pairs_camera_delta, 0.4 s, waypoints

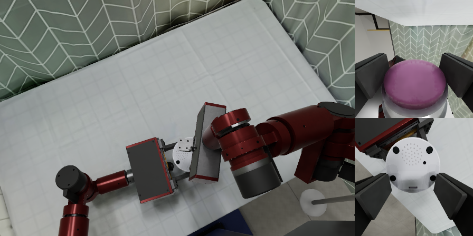R 49 83 704, -11 28 95, 15 -94 30, 60. L 28 104 770, 95 -30 3, -30 -90 31, 70. Camera 858, 0 -32 -95

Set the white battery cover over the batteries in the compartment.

R: position x=-3 y=-3 z=-8 rotation rx=+0.1 ry=-0.1 rz=+0.0 grip=-1 | L: position x=+0 y=+0 z=+0 grip=-40
